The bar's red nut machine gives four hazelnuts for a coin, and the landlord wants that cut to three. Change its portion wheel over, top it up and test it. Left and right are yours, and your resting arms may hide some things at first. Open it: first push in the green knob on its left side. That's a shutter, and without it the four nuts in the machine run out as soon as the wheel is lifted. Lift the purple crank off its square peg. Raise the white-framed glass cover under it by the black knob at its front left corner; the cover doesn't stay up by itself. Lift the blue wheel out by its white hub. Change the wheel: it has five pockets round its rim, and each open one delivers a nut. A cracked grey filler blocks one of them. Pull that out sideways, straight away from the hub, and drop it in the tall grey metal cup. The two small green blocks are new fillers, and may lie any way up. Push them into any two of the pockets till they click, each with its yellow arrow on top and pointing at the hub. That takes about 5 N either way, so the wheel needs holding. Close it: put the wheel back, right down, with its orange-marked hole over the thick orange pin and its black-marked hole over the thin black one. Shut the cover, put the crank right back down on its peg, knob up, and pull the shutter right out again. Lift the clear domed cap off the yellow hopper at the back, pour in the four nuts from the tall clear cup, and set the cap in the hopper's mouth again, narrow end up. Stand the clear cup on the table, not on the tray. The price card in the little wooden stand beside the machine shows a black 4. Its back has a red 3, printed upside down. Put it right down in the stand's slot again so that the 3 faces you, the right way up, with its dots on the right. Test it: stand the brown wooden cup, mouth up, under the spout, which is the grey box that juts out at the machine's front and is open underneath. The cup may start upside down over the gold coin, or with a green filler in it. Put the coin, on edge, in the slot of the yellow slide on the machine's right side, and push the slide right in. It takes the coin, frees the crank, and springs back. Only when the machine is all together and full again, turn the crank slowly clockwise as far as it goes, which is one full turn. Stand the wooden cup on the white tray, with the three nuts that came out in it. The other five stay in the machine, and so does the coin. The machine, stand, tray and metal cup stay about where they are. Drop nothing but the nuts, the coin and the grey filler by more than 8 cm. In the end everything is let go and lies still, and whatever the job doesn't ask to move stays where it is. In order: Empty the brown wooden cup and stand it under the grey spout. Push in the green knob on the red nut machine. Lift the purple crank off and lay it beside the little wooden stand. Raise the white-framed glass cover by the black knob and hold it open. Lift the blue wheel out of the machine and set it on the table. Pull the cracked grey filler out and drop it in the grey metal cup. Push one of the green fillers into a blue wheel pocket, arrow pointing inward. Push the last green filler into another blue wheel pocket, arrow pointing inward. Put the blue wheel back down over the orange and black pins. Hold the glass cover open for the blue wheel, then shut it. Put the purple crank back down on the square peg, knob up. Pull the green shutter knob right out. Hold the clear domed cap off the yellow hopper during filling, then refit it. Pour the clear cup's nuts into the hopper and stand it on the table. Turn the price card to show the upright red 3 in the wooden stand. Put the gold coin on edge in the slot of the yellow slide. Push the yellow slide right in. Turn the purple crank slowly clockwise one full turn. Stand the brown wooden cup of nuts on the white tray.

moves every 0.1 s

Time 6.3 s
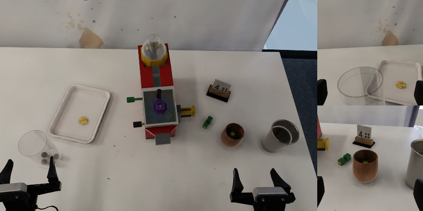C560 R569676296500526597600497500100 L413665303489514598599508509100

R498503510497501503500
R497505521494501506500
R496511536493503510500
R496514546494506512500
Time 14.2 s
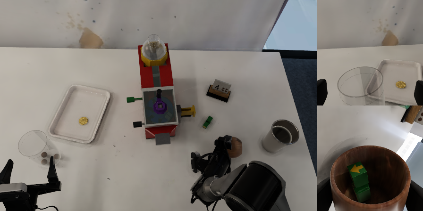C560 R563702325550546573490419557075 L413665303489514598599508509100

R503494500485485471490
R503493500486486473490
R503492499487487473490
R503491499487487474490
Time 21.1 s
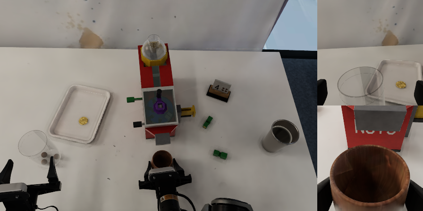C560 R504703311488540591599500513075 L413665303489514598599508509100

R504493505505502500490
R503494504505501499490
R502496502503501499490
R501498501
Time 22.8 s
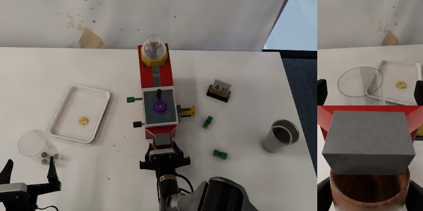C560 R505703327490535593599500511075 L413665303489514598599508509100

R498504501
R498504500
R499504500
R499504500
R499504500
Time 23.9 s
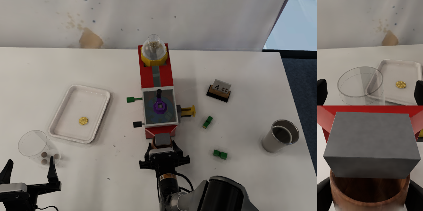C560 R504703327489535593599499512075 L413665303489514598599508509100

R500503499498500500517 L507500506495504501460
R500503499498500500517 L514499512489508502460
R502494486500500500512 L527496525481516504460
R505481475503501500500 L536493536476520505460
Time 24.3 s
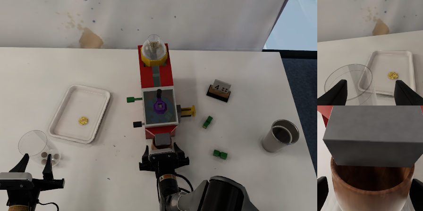C560 R504706326488539591599500513091 L416666306496526597599511501054

R507473462503501500500 L545495548473525506460
R510469456 L546498549473523506470
R510476471503502500500 L536500538481519504486
R511476477499497501487 L539505540482522503500
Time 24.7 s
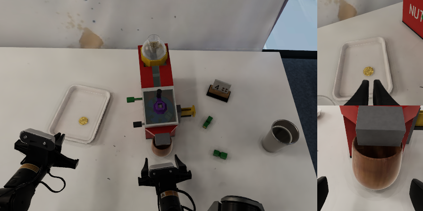C560 R503699313487540591599501514091 L430665321515553583595515473005

R510473480496492502487 L547509548480526502500
R508470480492483502493 L552511558480531501500
R506470482490477502500 L553513561482532499500
R503469492492474501500 L549516556486532497500
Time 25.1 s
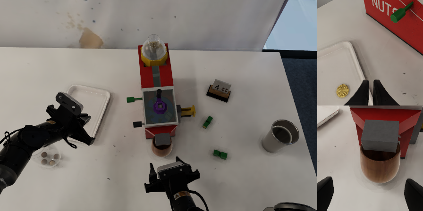C560 R506689307469548582595509531078 L447670341539572557578507438005

R500466501496473499500 L544515551490530495500
R500459516502475496500 L535514540493526494500
R501452527506476494500 L529512533495522493500
R503445540509479492500 L521508522497516494500
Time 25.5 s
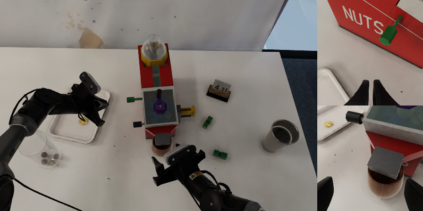C560 R507677313450551570583508555078 L458676355555574538559498419005

R505441548510481490500 L516504515498512494500
R507447549508483487500 L510500507499507496500
R508454547506485486500 L506498502499504497500
R506471539502487486500 L504497500500502497500
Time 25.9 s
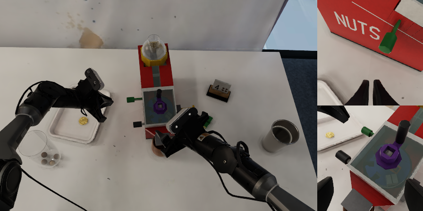C560 R509660329443554563571493570078 L460678358560573533553495415005

R504483533500489487500 L504497500
R500491523499491490500 L503497500
R498494517499493493500 L503498499
R499495510500496496500 L502498499
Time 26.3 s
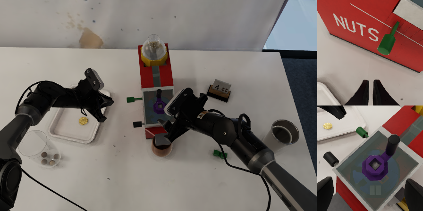C560 R510658336444562555563489577078 L461677358561572533552495415005

R499495506 L502498500
R500494504
R500494504503501501500
R499494504503501501500
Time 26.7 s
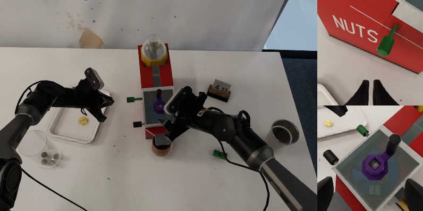C560 R510659337444563553561489578078 L461677358562572532552494415005

R499494504503501501500
R500494504503501501500
R499495504
R499495503
R499497501
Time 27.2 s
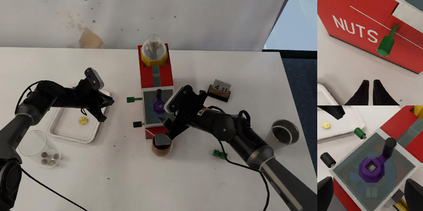C560 R510657338444562555562487577078 L461677358562572532552494415005

hold
hold
hold
hold
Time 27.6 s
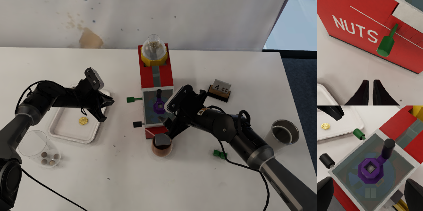C560 R510657338444561556562487577078 L461677358562572532552494415005

R495508506501500500469 L509508504
R490515512502500500469 L519515509
R486523517502500500482 L524517511
R483527519502500500500 L525514511
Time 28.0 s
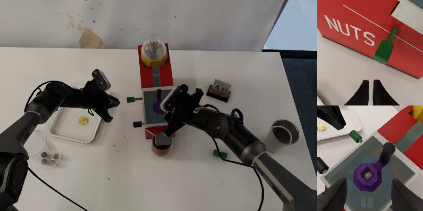C560 R507661342444560557562484577048 L466682359562572531551492414005

R484525516 L523507508
R486520513 L521502507
R491511508 L521500505
R494504504 L520499505
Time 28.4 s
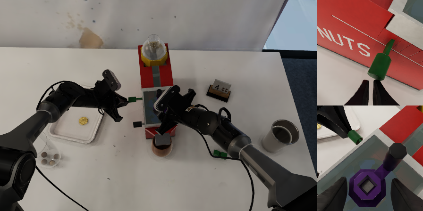C560 R504667346445560558562483577048 L472683361562572531550493414005

R497501501 L521499504
R497501500 L521500504
R498501500 L514500503
R498501500 L507500502
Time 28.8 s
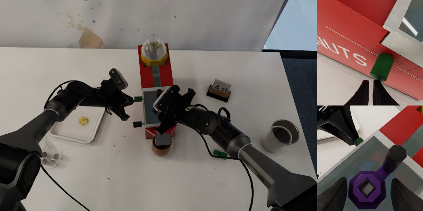C560 R503667346445560558562483576048 L477683362562572532552493415005

L494499499
L482499497500499500500
L480497494496494497540
L481495491491489495540
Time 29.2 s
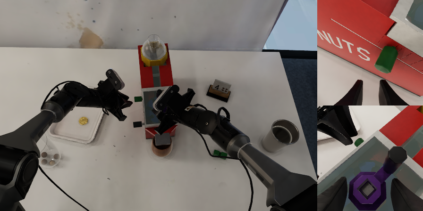C560 R503667347444559558562484576048 L474683361561572532554491416028

L489491487484480491526
L496490484479474488507
L498490482476470486500
L499492481475469486500
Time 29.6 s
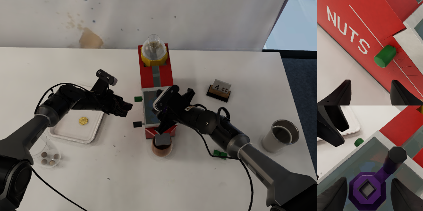C560 R503667347444559558562484576048 L473680357562571533572466440045

L500492480475468486500
L499492481475468486500
L499492481475467486500
L498493482476467486500
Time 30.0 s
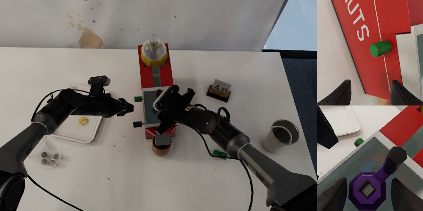C560 R503667347444559558562484576048 L474678351561572533579444476045

L499494481476467486500
L498494481477467485500
L498494481477467485500
L498494481477467485500
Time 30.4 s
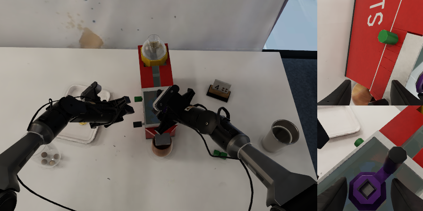C560 R503667347444559558562484576048 L475675343560572536567431528045

L499494482477468485500
L499494482477467485500
L499495483478467485500
L499496483478467485500
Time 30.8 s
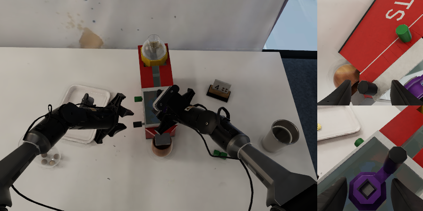C560 R503667347444559558562484576048 L477673337559572537537435566045

L499497485479467485500
L499498486479468485500
L499498489482472487500
L499499491485475489500
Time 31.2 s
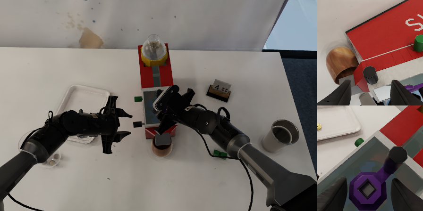C560 R503667347444560558562484577048 L478672332557572539501451587045

L499499494490482492500
L498500496493487495500
L497500499497493498500
L496500500500496500500
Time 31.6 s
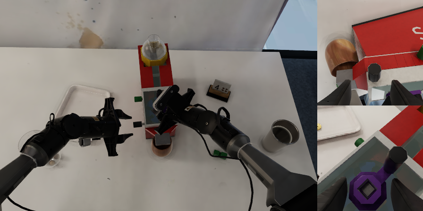C560 R503667347444560558562484577048 L479672331556573540486460591045

L496500500
L496499500
L496500500
L496500500
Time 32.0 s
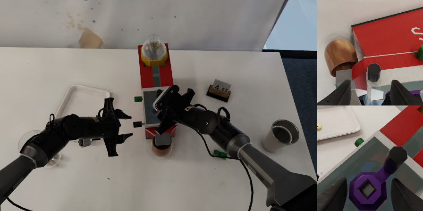C560 R503667347444560558562484577048 L479672331555573541485460590045

L497500500
hold
hold
hold
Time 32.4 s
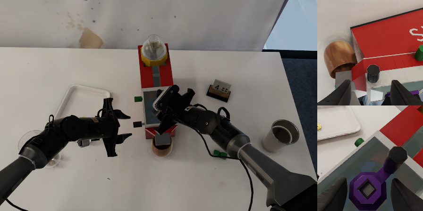C560 R503667347444560558562484577048 L478672331554572542486459590045

hold
R500500500500499500469 L510509507
R500500500500500500469 L520518514501500499500
R500500500500500500483 L523522517
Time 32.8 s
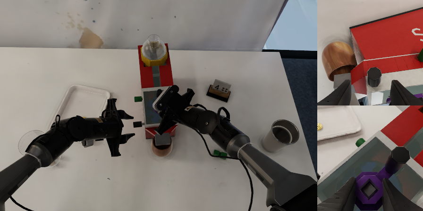C560 R503667346444560557562484577027 L481675332554573542486458590045

R501500501500500500491 L521521517
R501500501500500500491 L514511512
R500500500500500500491 L508504507
L504500504
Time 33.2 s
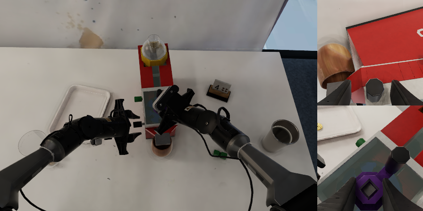C560 R503667346444560557562484577027 L485679335554572543485458590045

L503500503
L503500503
L503500503
L502500503
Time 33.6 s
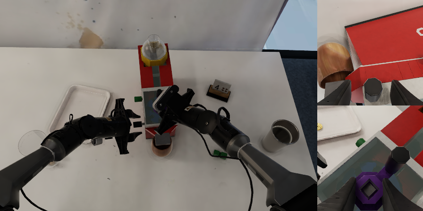C560 R503667346444560557562484577027 L485679336555572543485458589045

hold
hold
hold
hold
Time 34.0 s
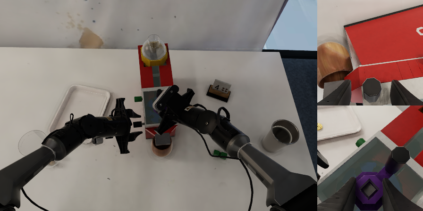C560 R503667346444560557562484577027 L486679336555572543485458589045

R501496499 L500500500500500500468
R501493498 L500500500500500500468
R501485496 L499500500500500500481
R501476494 L500500499500500500495
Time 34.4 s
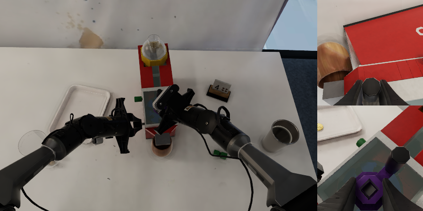C560 R503666346444560557562485577027 L486679336555572543485458589019

R510475498501501499490 L500500499500500500495
R518478503501503499490 L500500500500500500495
R536489513500507498490 L500500499500500500505
R552497523498511498490
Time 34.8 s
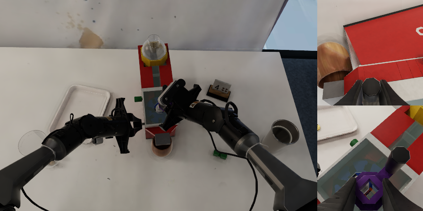C560 R509662347447562558565485575027 L486679336555572543485458589019

R565506531497514498490
R570512534496515497490
R570519537495515498490 L500493498
R568524538494515499490 L500485495
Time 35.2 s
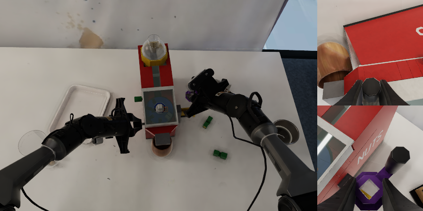C560 R532666358459566563577488563027 L486679336555572543485458589019

R566525541496515500490 L500473494
R565524543497515500490 L500464494
R565523545499514501490 L500459497
R565521546500514501490 L499457501
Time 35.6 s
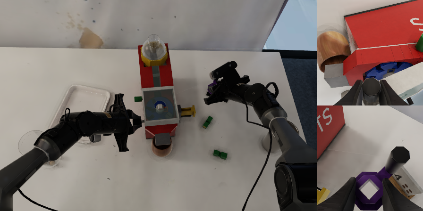C560 R553676372470569565586491549027 L486670334555573542485460590019

R567522545502514501490 L498456506
R567522544502515501490 L498455511
R567526537502514502490 L497456516503500500500
R567530532501514502490 L497458520504500500500
